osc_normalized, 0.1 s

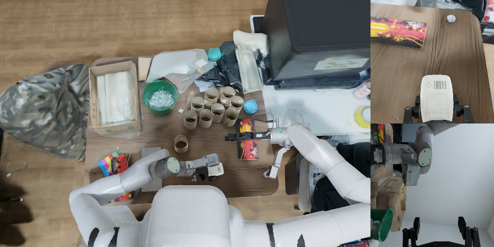R 324 -148 300, -1 100 0, -18 0 98, 66. L 256 -96 46, 8 -71 -70, -99 -16 4, 54. Camera 54 9 1201, 34 0 -94, -3 -100 -1

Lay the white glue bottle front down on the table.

[0.000, 0.000, 0.000, 0.000, 0.000, 0.000, -0.92, 0.008, -0.001, -0.044, 0.011, -0.019, -0.003, -0.31]
